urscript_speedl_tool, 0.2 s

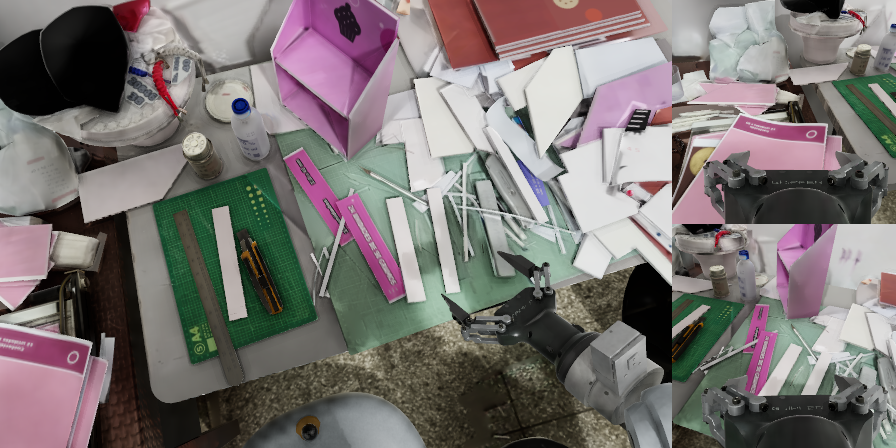R 191 616 131, -45 60 66, 81 -3 58, 102. L -453 620 -110, -6 59 81, 100 -1 9, 102. Camera 766, 0 95 31, 100 0 0

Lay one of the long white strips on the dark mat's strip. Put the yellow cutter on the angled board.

speedl(in_tool([-0.015, 0.016, 0.028, -0.13, -0.14, 0.10]), a=5) # right
rq_move(20) # right
speedl(in_tool([0.019, 0.027, 0.054, 0.04, -0.09, -0.04]), a=5) # left
rq_move(0) # left
